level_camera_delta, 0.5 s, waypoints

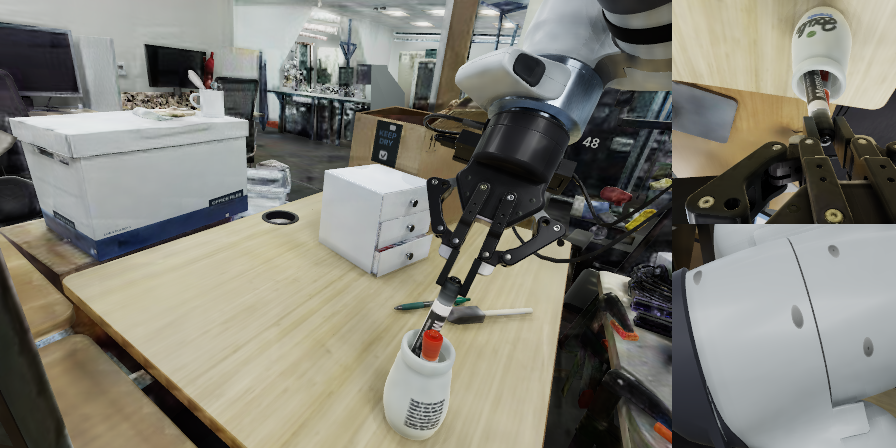R 136 172 293, -36 85 -38, 85 13 -51, 17. Camera 345, 4 39 92, 100 -10 0

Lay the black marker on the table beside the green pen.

R528414524509514474483
